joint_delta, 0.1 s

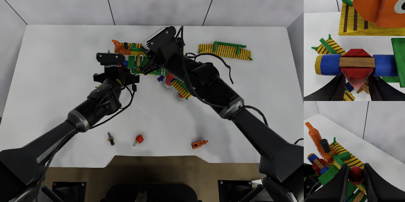R joints 34 103 -86 12 16 -16, 444 11 244, 68 56 -48, 65 -76 3, 20. L joints -36 101 -69 52 33 -71, 423 110 131, 71 -3 -70, -4 -100 0, 30. Camera 121 4 750, 29 0 -96, 0 -100 0

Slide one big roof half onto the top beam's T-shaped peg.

R494527461530524478480 L505504493496508498470
